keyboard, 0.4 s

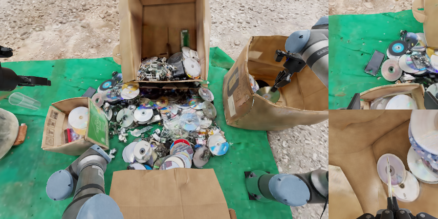R 558 660 394, -24 86 -44, 42 50 76, 3. L -500 483 323, 2 88 47, 100 -2 -1, 88. Camera 889, -1 92 39, 100 1 0

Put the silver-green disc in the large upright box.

R> a6 f53 s10 x3
